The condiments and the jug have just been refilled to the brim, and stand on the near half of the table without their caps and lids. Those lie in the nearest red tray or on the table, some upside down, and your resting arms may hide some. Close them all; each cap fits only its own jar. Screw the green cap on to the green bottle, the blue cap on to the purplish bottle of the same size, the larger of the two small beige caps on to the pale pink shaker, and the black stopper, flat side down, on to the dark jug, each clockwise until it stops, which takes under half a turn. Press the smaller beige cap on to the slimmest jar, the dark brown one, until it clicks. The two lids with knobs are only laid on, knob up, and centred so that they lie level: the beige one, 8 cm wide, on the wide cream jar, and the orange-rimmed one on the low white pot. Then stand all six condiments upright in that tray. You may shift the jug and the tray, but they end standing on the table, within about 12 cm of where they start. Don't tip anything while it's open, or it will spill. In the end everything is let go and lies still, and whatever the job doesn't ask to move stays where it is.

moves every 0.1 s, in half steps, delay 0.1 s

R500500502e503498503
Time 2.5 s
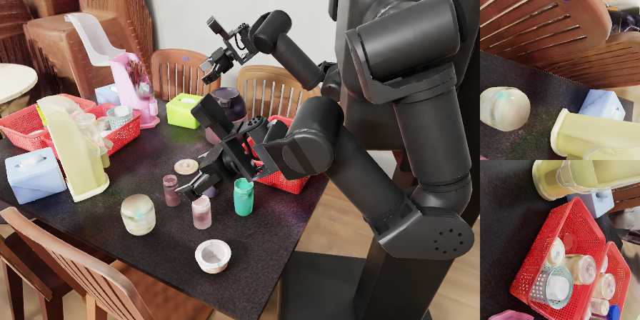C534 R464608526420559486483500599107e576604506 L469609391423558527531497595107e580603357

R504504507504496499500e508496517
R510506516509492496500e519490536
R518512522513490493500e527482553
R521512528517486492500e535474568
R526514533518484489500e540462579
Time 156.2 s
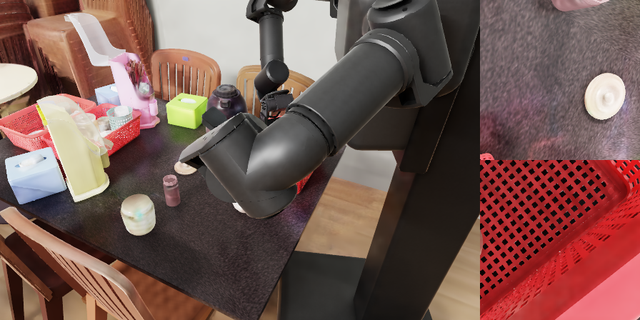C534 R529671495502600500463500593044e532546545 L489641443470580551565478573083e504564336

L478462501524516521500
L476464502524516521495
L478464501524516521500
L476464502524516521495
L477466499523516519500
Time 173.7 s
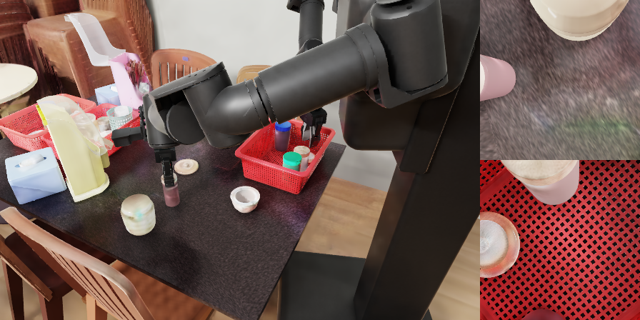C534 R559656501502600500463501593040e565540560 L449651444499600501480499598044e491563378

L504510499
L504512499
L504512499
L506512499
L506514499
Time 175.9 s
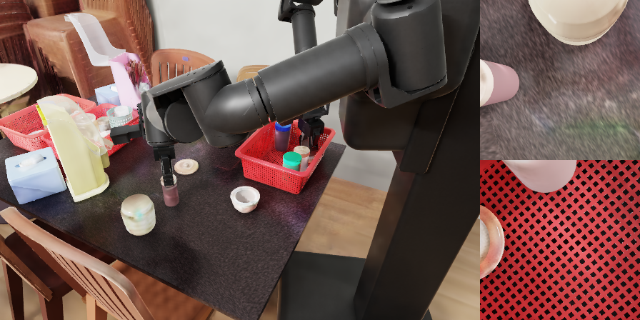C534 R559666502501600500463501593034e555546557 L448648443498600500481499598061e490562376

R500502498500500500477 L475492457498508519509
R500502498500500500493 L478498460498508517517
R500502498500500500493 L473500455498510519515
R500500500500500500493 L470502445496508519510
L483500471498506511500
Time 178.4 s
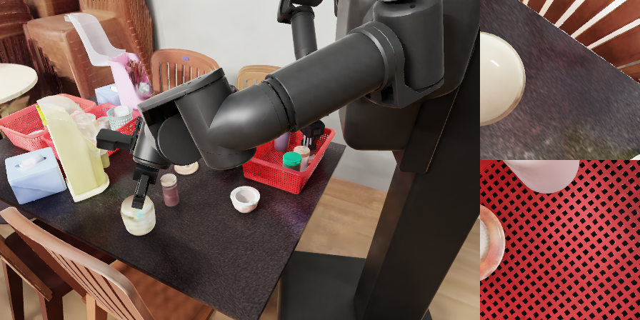C534 R560666502502600500463501593014e558545558 L432648420465594500498499600102e492558355

R495430497 L487550499
R493426496 L493542498
R493424496 L493536498
R490452494 L498524499
R480454486 L502512500500502498469
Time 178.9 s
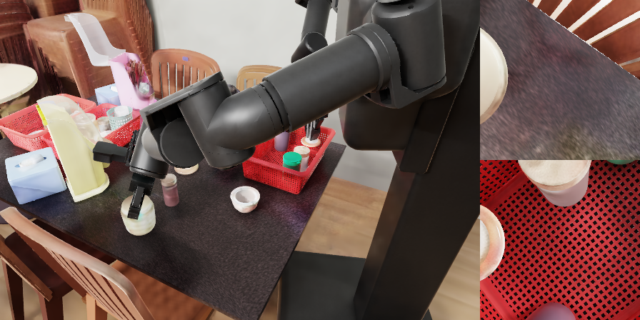C534 R560649502502600500463501593014e577539561 L429657420465594500497499600102e491561360

R484440485 L502506500500502500469
R476430477 L501504498500500500478
R476456487 L504504499500500498488
R467474473 L504502499500500498488
R459478457 L502502500500500500488
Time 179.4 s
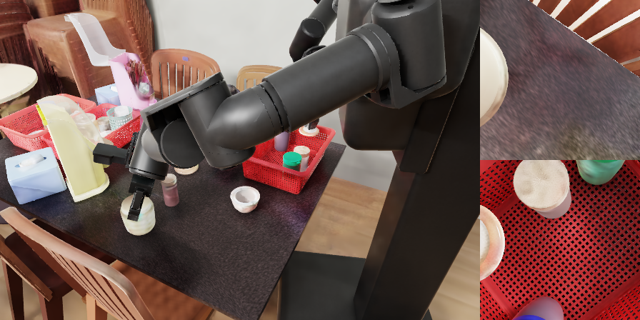C534 R555638497502600499465502594014e582540559 L429657420465594500498499600084e492561361

R458476455502494500490
R480486470e395472482
R475496465
R463500451
R452500446
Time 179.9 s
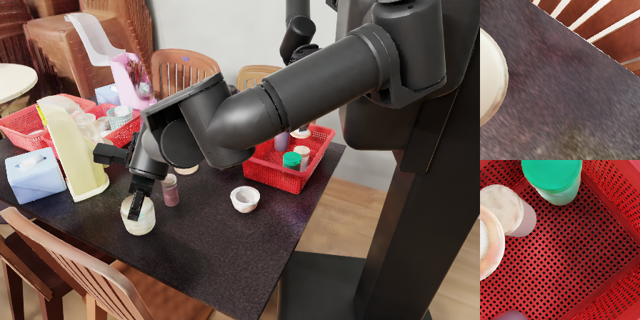C534 R546635487502600500464501593014e550530556 L429657420465594500498499600084e492561361

R471500464
R468500462
R461500452
R449500442
R468500462
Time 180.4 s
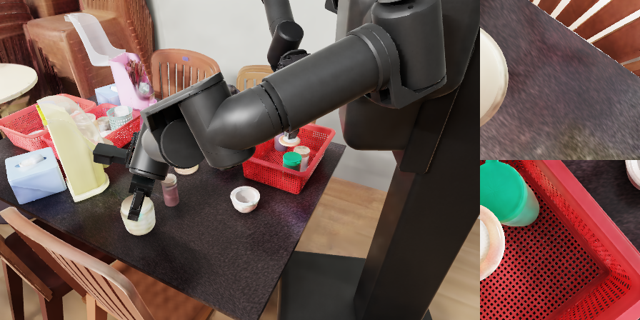C534 R536635475502600500463501593014e531531546 L429657420465594500498499600084e492561361

R466498463
R460500454
R449498442
R468498461
R468500461
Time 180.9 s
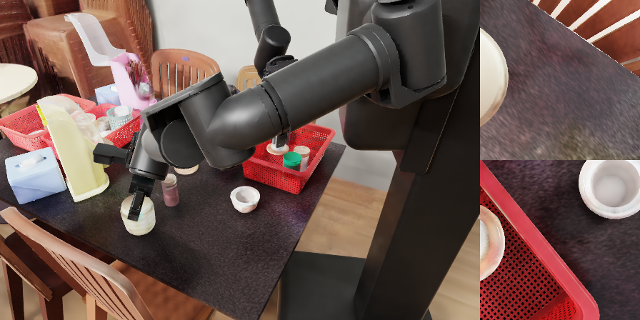C534 R526635465502600500463501593014e519532535 L429657420465594500498499600084e492561361

R461500452
R451498442
R468498462
R468500462
R463502451
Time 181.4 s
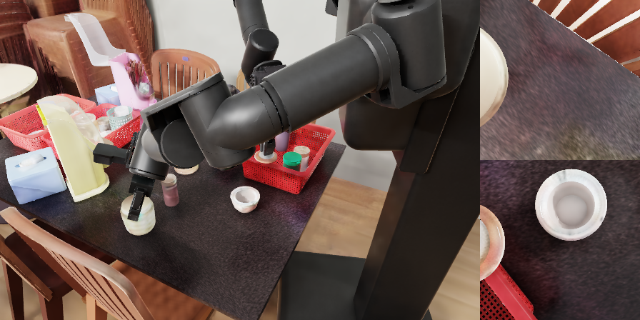C534 R518635455502600500463501593014e513532526 L429657420465594500498499600084e492561361

R450502440
R470502462
R473516465
R470532460
R466536455
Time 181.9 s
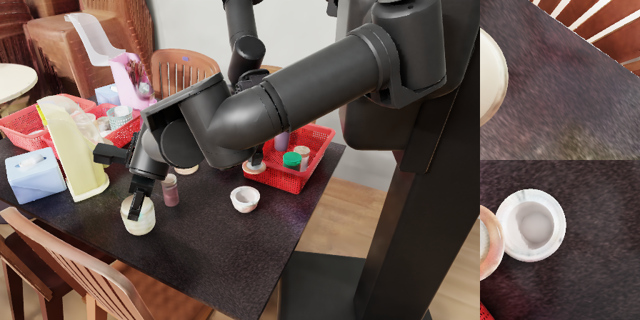C534 R507638444501600500463501593014e507535515 L429657420465594500498499600084e492561361

R478524470
R492526483
R498534490e502542493
R501536494e505546497
R502528493
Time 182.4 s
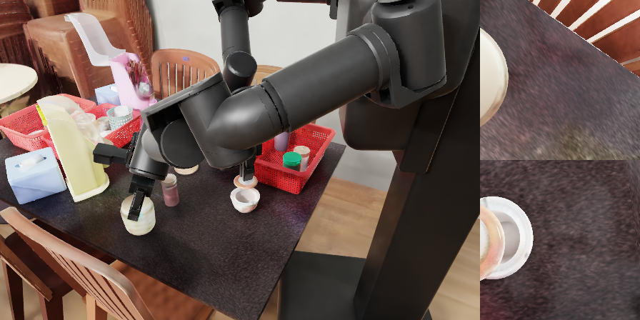C534 R503646439502600500463501593014e505541509 L429657420465594500498499600084e492561361

R499520494
R501518494
R503516497e507528502
R503514497e508530506
R503512495
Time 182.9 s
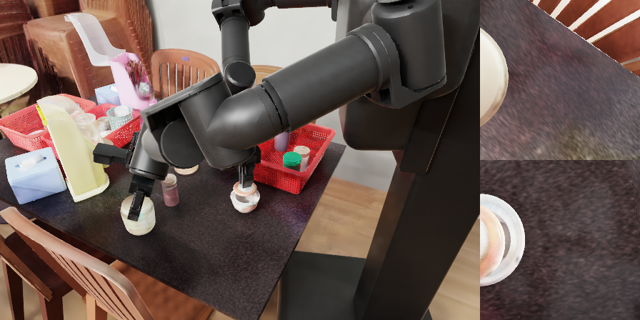C534 R503651439502600500463501593014e506547508 L429657420465594500498499600084e492561361

R499510496
R499510496
R501506496e504518501
R503502497e505516503
R503500497
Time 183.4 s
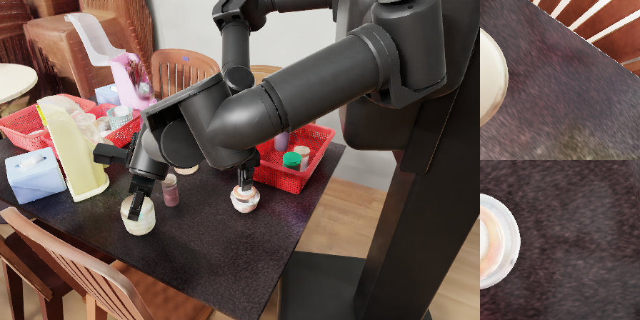C534 R503653438502600500463501593014e507550508 L429657420465594500498499600084e492561361

hold
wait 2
R502508500
R502514501
R502514501
R502512500
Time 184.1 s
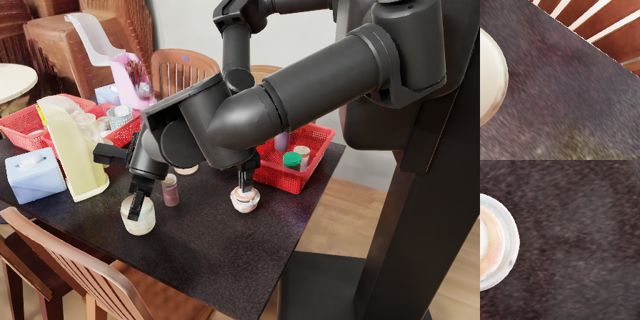C534 R503654438502600499463501593014e508552509 L429657420465594500498499600084e492561361

R502510500e509522504
R504510499e510526506
R503506497
hold
R498498500500500502540
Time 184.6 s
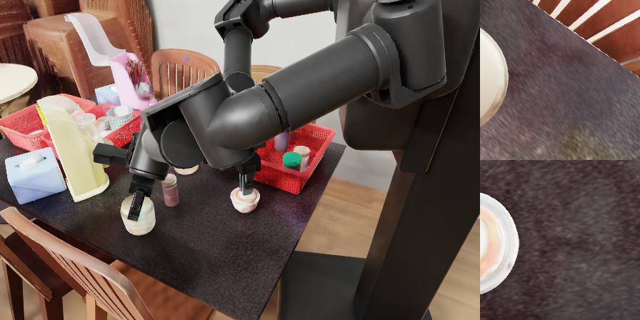C534 R503656438502600499463501593014e509555509 L429657420465594500498499600084e492561361

R500498500500500502540
R502500500500500500540
R500500500500500500540
R500500500500500500540
R500500500500500500537e505512505
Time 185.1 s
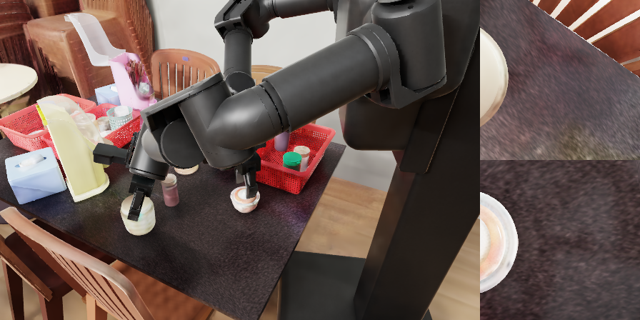C534 R503656438501600500463501593081e509555509 L429657420465594500498499600084e492561361

R500500500500500500521e505512505
R500502500500502500509
R498514500
R500528500
R504534501
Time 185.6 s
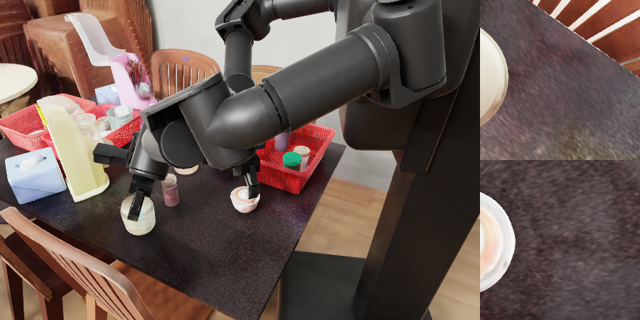C534 R502658438501600500463501593102e510557509 L429657420465594500498499600084e492561361

R504530501
R502524500
R502514500
R502510500e511524503
R502512500e514526505
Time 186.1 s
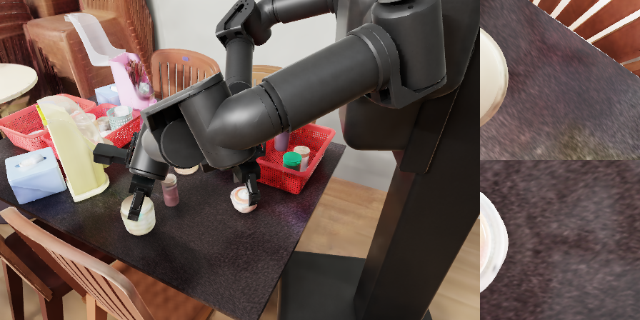C534 R503663438501600500463500593102e510560508 L429657420465594500498499600084e492561361

R502514500
R500512500
R500512500
R502510500
R504506501502498500470
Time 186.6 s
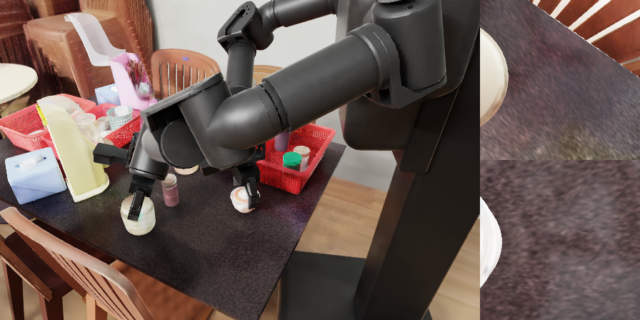C534 R502666438501600500464501593102e512564508 L429657420465594500498499600084e492561361

R504504499500498500470e512520505
R502502500500500500477e512518505
R502502501500502498488
R502502501500500498488
R502502501500500500488
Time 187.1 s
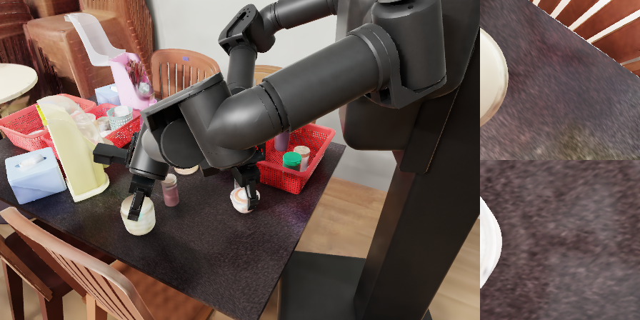C534 R503666438501600500463501593085e513565508 L429657420465594500498499600084e492561360

hold
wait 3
R502476501 L502476500
R502450501 L502448500
R495414497 L493408504502508501490
R491394496 L485384506503514503490
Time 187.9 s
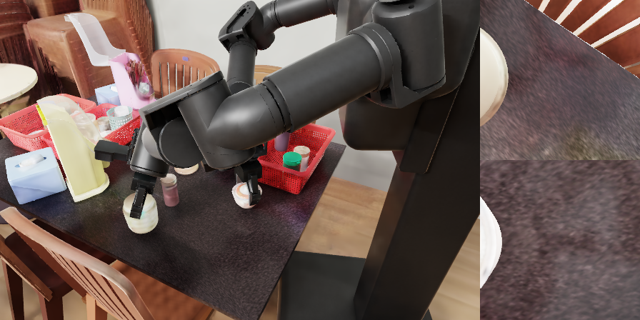C534 R504658439502600501463500593085e513561512 L432650419467594500501500600084e491558357

R497388505 L499380515501516504490
R505388513 L517386527501518504490
R522420530 L539426540503518503490
R530452540e514460550 L545460542503512503490
R541468550e518460549 L556482544500512502490
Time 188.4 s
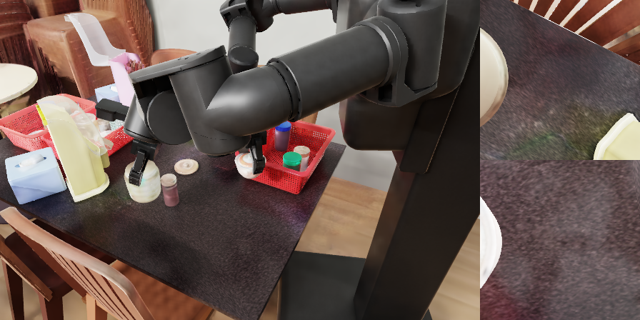C534 R508636444501600500463501593085e513551522 L439630425466594505514500599084e490549350

R522478532 L531486527502508501490
R525490533 L532490529502506501490
R536492545 L542492535500508502490
R547494557 L559494547500512500490
R527494535e517478527 L534494531500506502490
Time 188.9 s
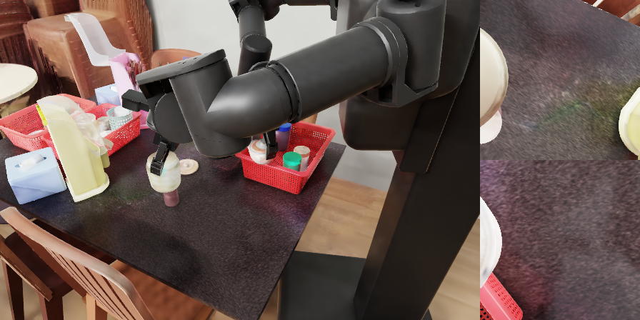C534 R516633454501600500463501593085e519547532 L450629432467594507521500598084e490550351

R529494534e517476527 L534494529502506501490
R534492547 L545494534500508502490
R547494557 L560496545500512500490
R528494532 L536496530502508500490
R528494532 L534496529502506501490e494494518
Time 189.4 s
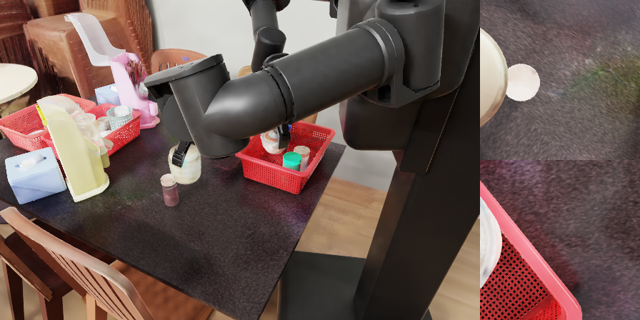C534 R526632465502600500463501593085e529542543 L463629441468594510529499596084e490552355

R536492547 L544498537500508502490e492494525
R549492556e561478547 L560498545500514502490
R528494532e535482524 L531496527500508502490
R527494535 L524520521500508500490
R536494547 L524540521500510502490
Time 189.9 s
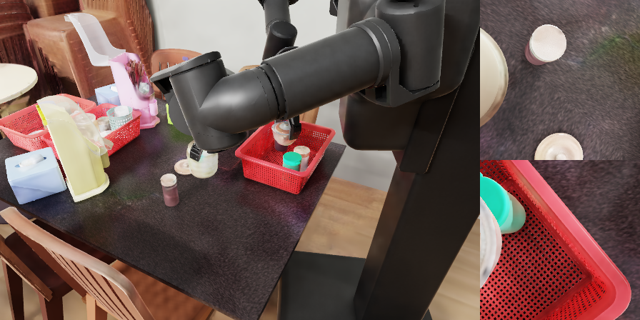C534 R535631476501600500463501593085e541539552 L472631448468594513535499593084e489554360

R549494556 L537552526500514500490
R529494534 L522532515500508500490e497504521
R526494533 L504536507500506500490e497502515
R536494547 L493548504500508502490
R546496555 L496564501500508502490
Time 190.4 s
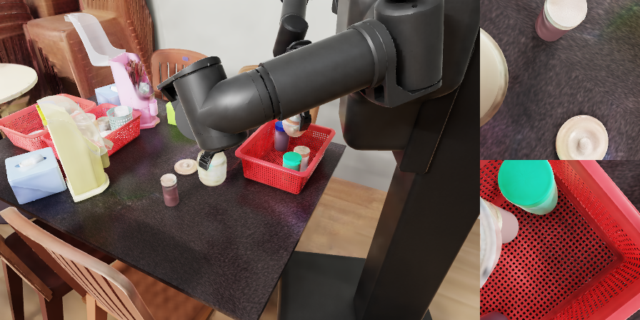C534 R545630487501600500462501593085e560538559 L477643452470594516544499590084e489557365

R526496533 L498540500
R524510531 L498528500498504500490
R531524544 L493526506500506502490
R540528548 L496532501
R524518531 L496520499
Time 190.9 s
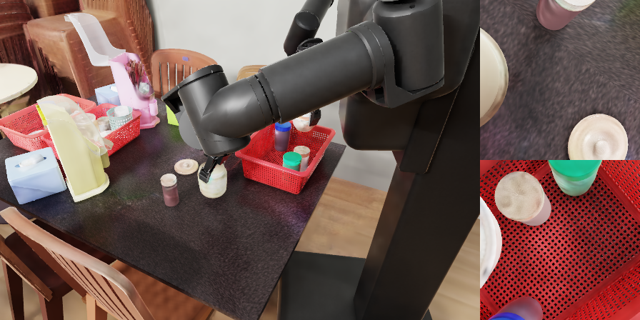C534 R554634497501600499462501593085e580538561 L478654452470594517548499588084e490561367

R512524516 L497510503
R504534509 L493504506
R508534508 L495504503
R508528508 L495502503
R506522507 L495502503
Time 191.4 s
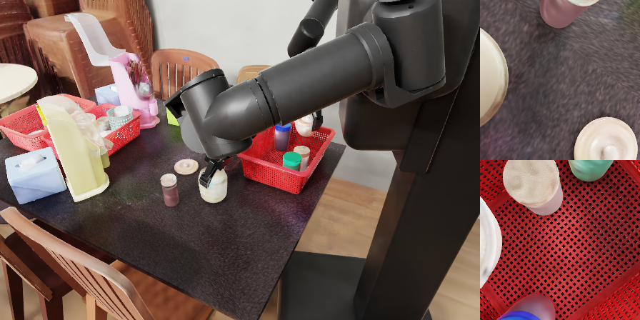C534 R555640499501600499463501593085e584539561 L478656451470594517548499588084e491563368

R503516505 L493500506
R501514506 L493500504
R501514506 L493498504
R501512506 L495500503
R501512506 L495500503
